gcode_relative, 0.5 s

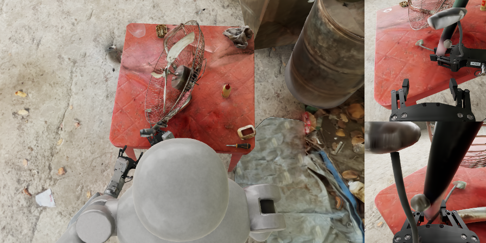R 371 131 46, 73 67 -12, 65 -74 -15, 26. L 267 203 98, 87 -36 -34, -42 -90 -14, 69. Camera -9 -13 1267, 32 -1 -95, -6 -100 -2

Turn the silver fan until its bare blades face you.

T1 G91 G1 X-35.1 Y-41.9 Z0.4 A1.4 B1.6 C4.1 S11.5
T2 G91 G1 X0.0 Y0.0 Z0.0 A0.0 B0.0 C0.0 S69.2
